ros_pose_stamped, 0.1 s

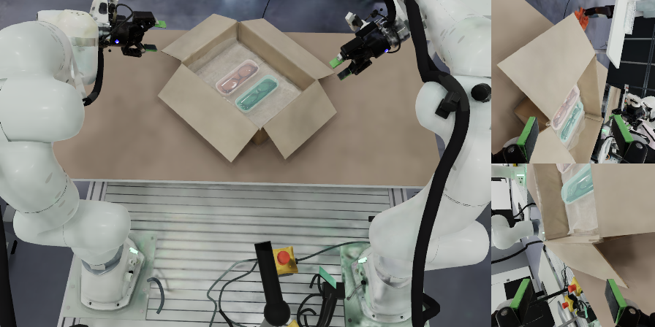R 499 -231 164, -40 78 -49, 22 -44 -87, 87. L 607 292 170, 39 -78 -49, 22 -44 87, 87. Camera -266 0 1111, 44 2 -90, 4 -100 0
right_pose: {position: {x: 0.4995, y: -0.2311, z: 0.1636}, orientation: {x: -0.839, y: -0.202, z: 0.118, w: 0.492}}
right_gripper: {position: 0.0870}
left_pose: {position: {x: 0.6067, y: 0.2918, z: 0.1696}, orientation: {x: 0.840, y: 0.198, z: 0.116, w: 0.492}}
left_gripper: {position: 0.0870}

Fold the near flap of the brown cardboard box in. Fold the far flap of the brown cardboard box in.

right_pose: {position: {x: 0.4980, y: -0.2304, z: 0.1526}, orientation: {x: -0.839, y: -0.202, z: 0.118, w: 0.491}}
left_pose: {position: {x: 0.6077, y: 0.2910, z: 0.1582}, orientation: {x: 0.840, y: 0.198, z: 0.116, w: 0.491}}
